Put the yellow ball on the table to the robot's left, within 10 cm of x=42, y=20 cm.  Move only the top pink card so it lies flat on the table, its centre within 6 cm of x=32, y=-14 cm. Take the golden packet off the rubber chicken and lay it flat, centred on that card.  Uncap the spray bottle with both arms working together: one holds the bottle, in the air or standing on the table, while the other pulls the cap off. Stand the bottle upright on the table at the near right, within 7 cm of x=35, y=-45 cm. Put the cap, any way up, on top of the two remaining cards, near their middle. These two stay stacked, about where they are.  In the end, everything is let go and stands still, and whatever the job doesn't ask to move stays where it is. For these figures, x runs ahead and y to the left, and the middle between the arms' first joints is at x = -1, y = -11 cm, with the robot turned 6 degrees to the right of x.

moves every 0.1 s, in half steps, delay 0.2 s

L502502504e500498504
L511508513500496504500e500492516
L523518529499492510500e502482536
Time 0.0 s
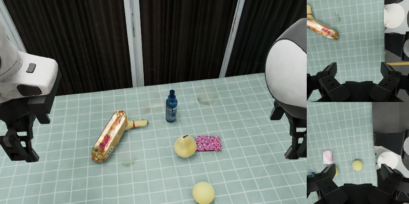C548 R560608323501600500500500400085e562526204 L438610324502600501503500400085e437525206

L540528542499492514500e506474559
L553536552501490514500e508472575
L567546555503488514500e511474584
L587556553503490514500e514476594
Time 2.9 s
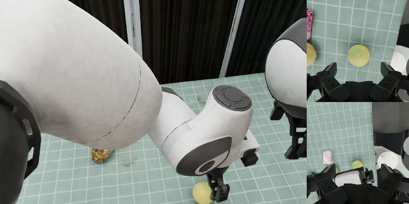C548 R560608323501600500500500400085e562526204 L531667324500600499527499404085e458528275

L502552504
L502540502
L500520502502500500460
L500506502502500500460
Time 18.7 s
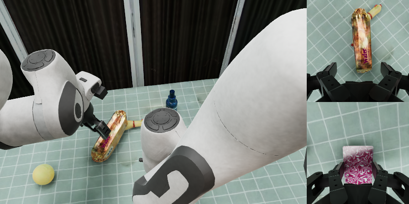C548 R499679325500600500493500400053e543527273 L451659365512598518585500447085e437522269

R492524499 L519498512502496498500
R492518499 L515500508502496498500
R496512502 L509500507
R498514502 L511500507502496500500
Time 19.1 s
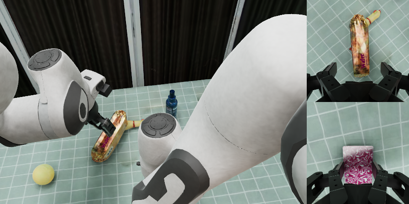C548 R498683324500600500493500400053e541528275 L454658367512597520586500449085e438523270

R494518499 L513500507
R494516501 L511498509502496500500
R498508502 L504500504
hold
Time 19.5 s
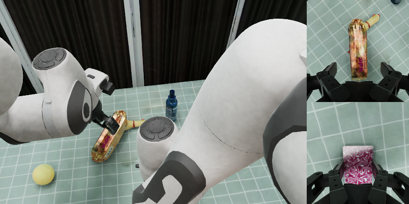C548 R497686324500600500493500400053e540530277 L456658369512597521587500451085e438523271

hold
hold
hold
L503524506
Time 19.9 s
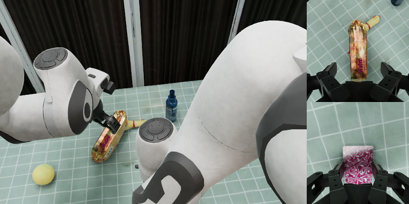C548 R497686324500600500493500400053e539530278 L456658369512597522588500452085e438524272

L507546513
L508564519
L506560519
L504550517
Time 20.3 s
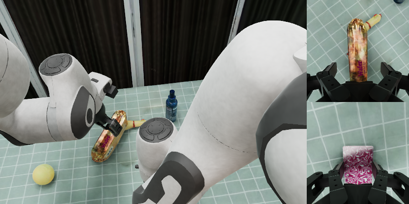C548 R497686324500600500493500400053e539530278 L457666370512597522588500452085e437527278

L506550515
L506544515
L505536513
L501514506500502500460
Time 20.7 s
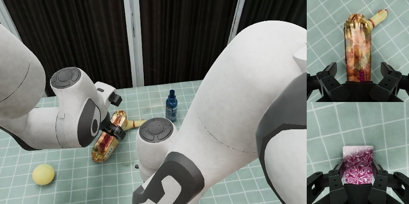C548 R497686324500600500493500400053e539530278 L459677373512597522588500452085e437532288

L500500502500502500460
R498500500500500500520 L498496502500500500460
R498500500500500500520 L500498500500500500460
R500500500500500500519 L500498498500500500460
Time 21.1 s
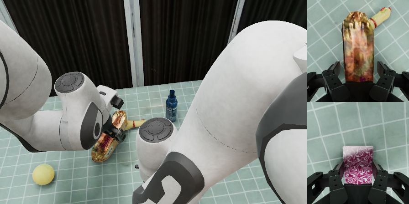C548 R497686324500600500493500400053e539530278 L459679374512597522587500451062e437535291

R502500500500500500510 L500498498500500500467
R500470500 L500500500500500500476
R500442500 L500500500500500500476
R500426498 L500500500500500500476
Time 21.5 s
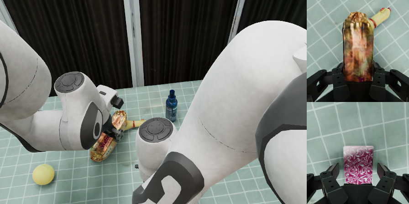C548 R497685325500600500493500400072e540529275 L459679374512597522587500451044e437534291

R503456494
R501448494 L500454500
R500422496 L500410500
R500426498 L500422498
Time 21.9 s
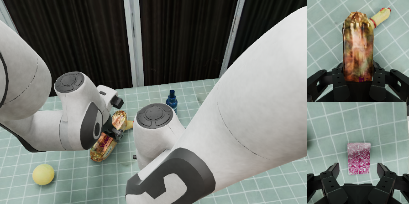C548 R497674324500600500493500400072e545523266 L459677374512597522587500451044e437533288

R501472492 L501474494
R501518494 L502522498
R500512502 L502512504
R500494504 L500492504
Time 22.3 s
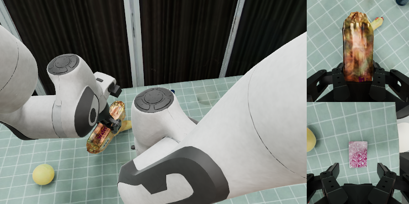C548 R497665324501600500493500400072e549521258 L459669373512597521587500451044e437528281

L500494500
R500504496
hold
hold
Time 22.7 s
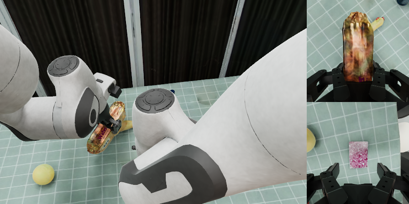C548 R497664324501600500493500400072e548521259 L459667374512597521587500451044e437528282

hold
hold
R519504512503502512500 L518502478498514502490
R540506522504504523500 L537504456497528506490
R558508526505504527500 L546504441495534508490
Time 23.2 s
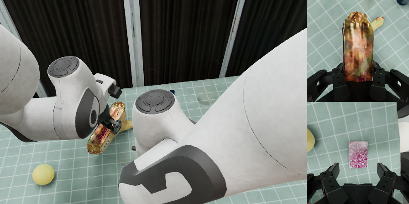C548 R497665325498600500493500400072e549521259 L460668373512597521585501447044e437528281

R550506521503504524500 L538502444497534508490
R538504522503504526500 L536504447495532508490
R544506525503504526500 L538506446495532508490
R547508527505504527506 L540504446495534508490
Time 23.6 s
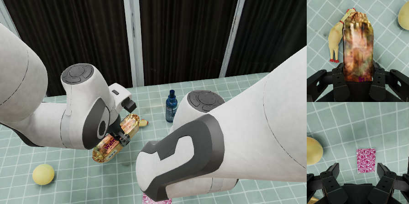C548 R508666330479598504488501401072e551521260 L469669361512598515569503428044e440526278

R543508527505504529506 L540502446497534508490
R541506528505504529505 L536504447497532508490
R543506533505504529500 L538504446497532508490
R536510536505504529500 L538504446495532508490
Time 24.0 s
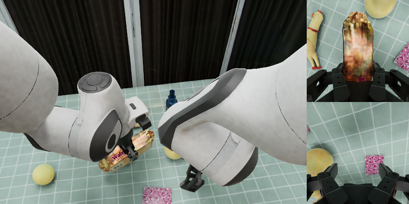C548 R518668336461592508484502401078e553521264 L478670350510599510548504412044e442525275

R532512540505504531500 L538504446495532508490
R527514545505504531500 L538504448495534508490
R523514549505504531500 L538504448497534508490
R513514552505504531505 L538504448497532508490
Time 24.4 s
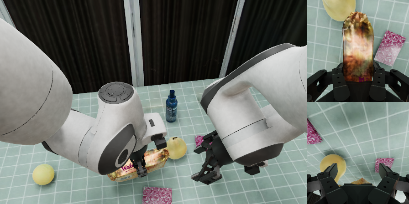C548 R526670343443581513480501402079e557524272 L487671339507600505525503403044e445524272

R508514553505504529505 L538504448497532508490
R505508533504502517500 L521502470497518506490
R501508530505502515500 L514508477497516506490
R493506531504502517500 L510514479497522506490
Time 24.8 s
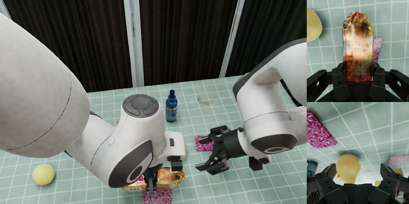C548 R529674353430569517477501403084e561530283 L495672329503600501504501400044e448524270

R498510538504502519500 L519518474497522506490
R506510519501502510500 L514520485500510502490
R498498504 L502520498
R494492499 L498522500
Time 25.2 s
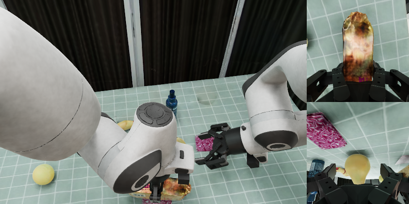C548 R529676358423561519475500403084e563533289 L498675325500600500491500400044e449525272

R496496500 L500518498
L504514498
L502514498
L502516498
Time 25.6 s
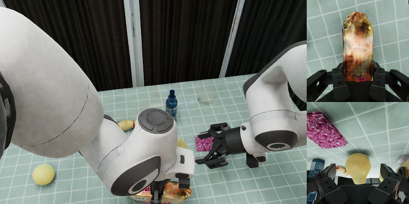C548 R528675358424561519475500403084e563534289 L498679324500600500491500400044e450526276

L500514500
L500508500
hold
hold
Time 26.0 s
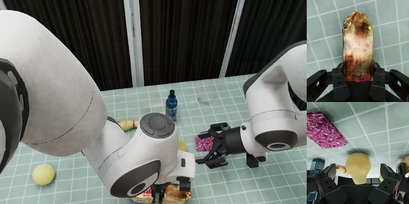C548 R528675358424561520475500403084e563534289 L499682324500600500491500400044e450528278

hold
R481508506
R461516512
R446524516
R448526517
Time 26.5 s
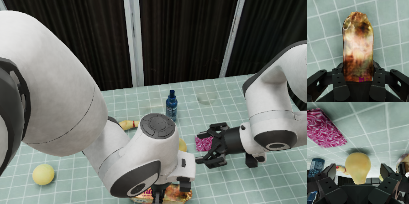C548 R525675359423561519475500403084e562534290 L499682324500600500491500400044e450528278

R456520517
R458518516
R463516512
R469514509
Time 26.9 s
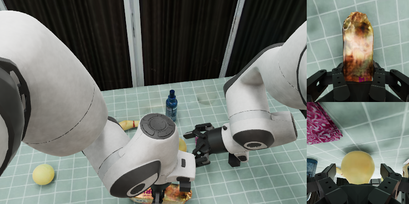C548 R514679362423561519475500403084e559538294 L499682324500600500491500400044e450528278

R487508507500500498466
R498504504500500498466
R502502502500500500470
R500502502500500500480
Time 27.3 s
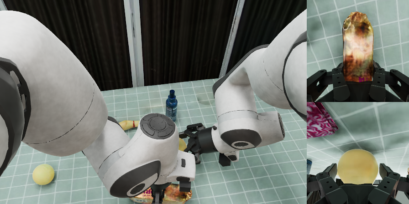C548 R511681363424562519475500403070e557539296 L499682324500600500491500400044e450528278

R500502500500500500484 L500500500500500500536
R500502500500500500484 L500500500500500500536
R502496500500500500484 L500500500500500500536
R504490500 L502498502500500500527
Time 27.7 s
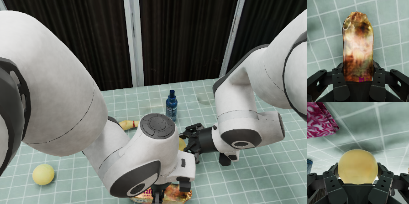C548 R511681363424562519475500403066e557539296 L498682324500600500491500400053e450528278

R518488504 L502468502500500500518
R528490505 L502438500500500500509
R524494503 L498442500
R520500502 L496448496
